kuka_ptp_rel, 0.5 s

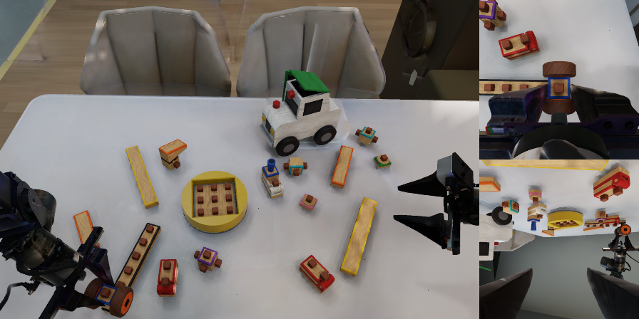R joints -38 124 57 -40 -64 -111, 313 -294 177, 43 80 -43, -88 48 1, 62. L joints 9 129 53 -28 22 -53, 255 238 67, -16 -41 -90, -92 38 -1, 31. Camera 5 27 702, 64 -7 -76, -11 -99 0

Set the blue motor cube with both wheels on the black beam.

R: GRIP(63.0)
L: PTP_REL {A1 0.35, A2 1.47, A3 1.31, A4 -0.57, A5 -0.07, A6 0.90}
L: GRIP(0.0)
